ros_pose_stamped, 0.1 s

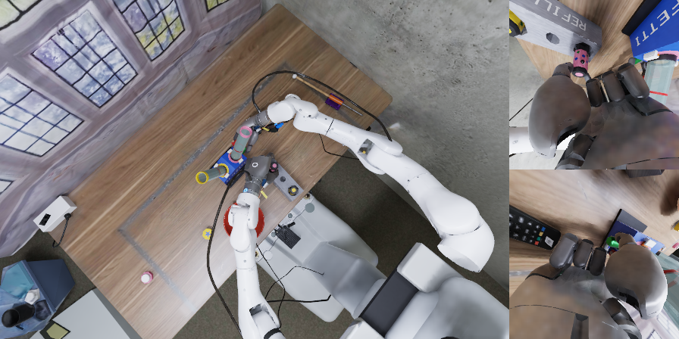R 608 -93 52, -43 53 -74, -85 3 52, 17, tips -44 -148 234, -43 -175 234, -17 -140 135, 2 -140 134, 18 -144 125. L 465 -113 113, -19 -33 -93, 87 -49 -1, 29, tips -60 146 228, -59 185 228, -28 144 137, -6 147 132, 11 152 128. Camera 395 82 1123, 11 -13 -98, -74 -68 0
right_pose: {position: {x: 0.6076, y: -0.0926, z: 0.0520}, orientation: {x: -0.593, y: 0.719, z: 0.363, w: 0.003}}
right_gripper: {position: 0.0167}
right_thumb: {thumb_x: -0.0444, thumb_y: -0.1477, thumb_z: 0.2338}
right_index: {index_x: -0.0429, index_y: -0.1749, index_z: 0.2336}
right_middle: {middle_x: -0.0167, middle_y: -0.1400, middle_z: 0.1354}
right_ring: {ring_x: 0.0023, ring_y: -0.1403, ring_z: 0.1344}
right_little: {little_x: 0.0179, little_y: -0.1445, little_z: 0.1249}
left_pose: {position: {x: 0.4647, y: -0.1133, z: 0.1126}, orientation: {x: 0.846, y: 0.497, z: -0.169, w: 0.093}}
left_gripper: {position: 0.0288}
left_thumb: {thumb_x: -0.0599, thumb_y: 0.1455, thumb_z: 0.2276}
left_index: {index_x: -0.0594, index_y: 0.1854, index_z: 0.2276}
left_middle: {middle_x: -0.0275, middle_y: 0.1437, middle_z: 0.1366}
left_ring: {ring_x: -0.0061, ring_y: 0.1475, ring_z: 0.1322}
left_little: {little_x: 0.0111, little_y: 0.1519, little_z: 0.1278}

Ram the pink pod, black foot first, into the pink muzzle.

right_pose: {position: {x: 0.6069, y: -0.0890, z: 0.0520}, orientation: {x: -0.595, y: 0.716, z: 0.364, w: 0.004}}
right_gripper: {position: 0.0000}
right_thumb: {thumb_x: -0.0445, thumb_y: -0.1477, thumb_z: 0.2338}
right_index: {index_x: -0.0430, index_y: -0.1751, index_z: 0.2337}
right_ring: {ring_x: 0.0023, ring_y: -0.1403, ring_z: 0.1345}
left_pose: {position: {x: 0.4694, y: -0.1115, z: 0.1182}, orientation: {x: 0.846, y: 0.499, z: -0.164, w: 0.096}}
left_gripper: {position: 0.0000}
left_little: {little_x: 0.0112, little_y: 0.1518, little_z: 0.1279}
